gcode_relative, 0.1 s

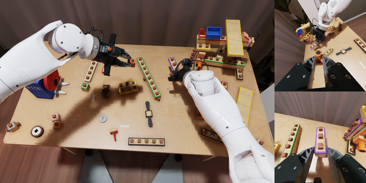R 628 -204 78, 69 22 -68, 31 -95 0, 30. L 536 13 258, 23 -73 -65, -90 10 -43, 14. Camera 105 -46 829, 47 3 -88, 7 -100 0

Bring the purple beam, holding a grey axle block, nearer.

T1 G91 G1 X-5.3 Y6.4 Z2.4 A-1.0 B0.5 C2.4 S0.0
T2 G91 G1 X6.6 Y7.5 Z11.0 A0.0 B0.0 C0.0 S0.0
